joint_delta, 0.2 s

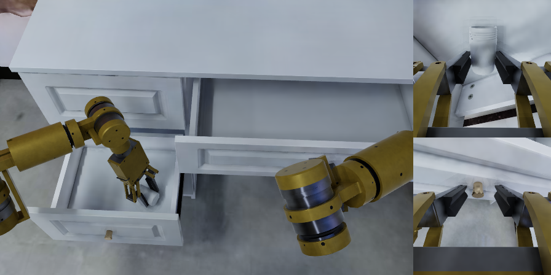R joints -1 89 8 -108 59 130 103, 407 -238 -90, 65 -23 -73, -2 -96 28, 47. L joints 27 80 -15 -53 -72 78 -117, 457 173 -385, -10 -17 -98, 88 -47 0, 40. Camera 9 -16 649, 54 3 -84, 5 -100 0

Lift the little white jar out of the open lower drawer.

R528505470508531468521501 L463469476436485557471460
